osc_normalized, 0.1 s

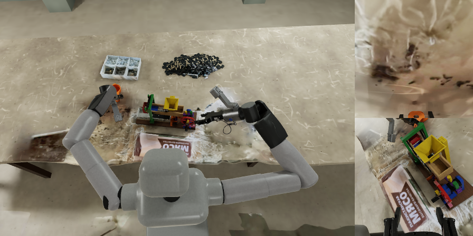R 363 -153 236, 24 74 -63, 71 -58 -41, 63. L 651 346 29, 48 9 -87, -23 97 -3, 45. Camera -122 -22 1145, 48 -1 -88, -5 -100 -1

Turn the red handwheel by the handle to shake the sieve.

[0.000, 0.000, 0.000, 0.000, 0.000, 0.000, -0.81, -0.021, -0.003, 0.042, 0.000, 0.000, 0.000, -0.29]
